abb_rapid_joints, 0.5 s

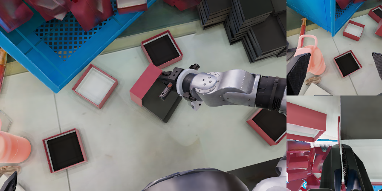R joints -72 -63 81 -14 -89 -22 18, 319 -64 76, 53 44 -73, -65 76 -2, 2. L joints 35 63 101 -37 -58 85 -63, 163 281 265, 76 -30 -58, -36 -93 1, 82. Camera 111 34 714, 26 -6 -96, -23 -97 0
T_ROB_R: MoveAbsJ [-71.6,-62.8,81.3,-14.5,-88.8,-22.3,18.2], vmax, fine, tool0;
T_ROB_R: g_MoveTo 2.0;
T_ROB_L: MoveAbsJ [35.1,63.4,100.7,-37.0,-57.8,84.9,-63.1], vmax, fine, tool0;
T_ROB_L: g_MoveTo 82.2;

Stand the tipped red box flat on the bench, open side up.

T_ROB_R: MoveAbsJ [-77.4,-55.7,79.9,-5.6,-85.1,-27.1,17.3], vmax, fine, tool0;
T_ROB_R: g_MoveTo 0.0;
